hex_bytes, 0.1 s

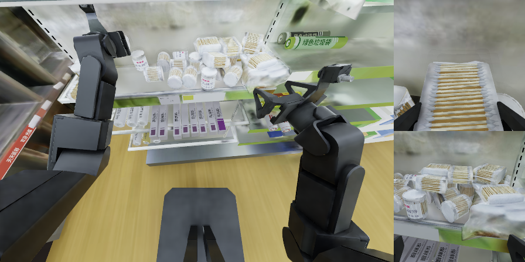R 207 220 260, -29 8 95, 96 0 29, 99. L -309 218 502, -22 33 92, 97 0 23, 70. Base. Camera 343, 0 87 50, 100 0 0

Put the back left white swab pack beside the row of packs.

80080080080080080001E7EA7DE818800800800B5D800800800
